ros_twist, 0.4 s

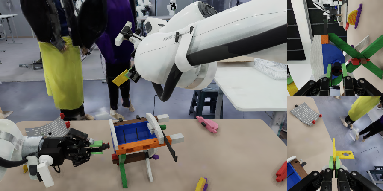R 573 41 324, 57 57 -59, 82 -38 43, 6. L 439 136 130, 6 -100 -1, 0 1 -100, 22. Camera -90 -28 567, 90 3 -44, 3 -100 -2

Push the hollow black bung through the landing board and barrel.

right_twist: {linear: {x: 0.000, y: 0.000, z: 0.000}, angular: {x: 0.00, y: 0.00, z: 0.00}}
right_gripper: {position: 0.000}
left_twist: {linear: {x: -0.026, y: 0.092, z: 0.000}, angular: {x: 0.00, y: 0.00, z: 0.00}}
left_gripper: {position: 0.000}
